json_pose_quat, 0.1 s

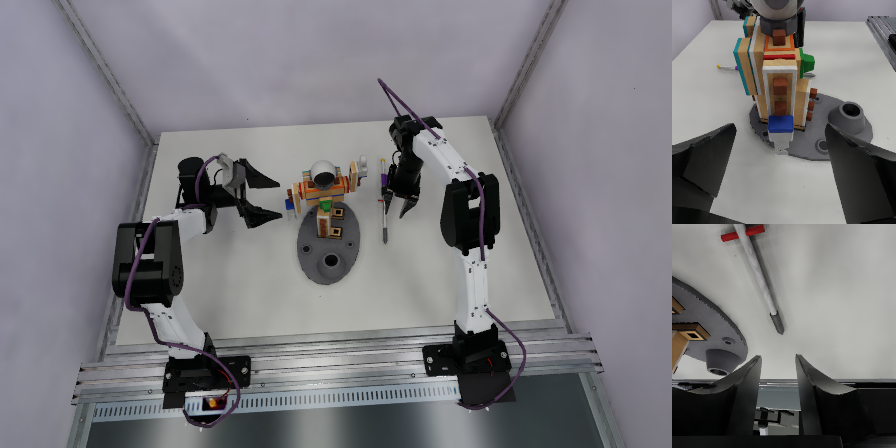R 376 -176 83, -9 14 -99, -30 -95 -10, 37. L 380 132 161, 8 -100 -2, -100 -8 -2, 90. Camera -179 4 974, 50 -2 -86, -6 -100 -1
{"right": {"position": [0.376, -0.176, 0.083], "rotation": [0.061, -0.986, 0.148, 0.056], "gripper": 0.037}, "left": {"position": [0.380, 0.132, 0.161], "rotation": [0.470, 0.519, -0.490, 0.519], "gripper": 0.090}}

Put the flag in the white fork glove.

{"right": {"position": [0.395, -0.176, 0.072], "rotation": [0.024, -0.996, 0.089, 0.023]}, "left": {"position": [0.381, 0.133, 0.161], "rotation": [0.466, 0.522, -0.489, 0.521], "gripper": 0.091}}
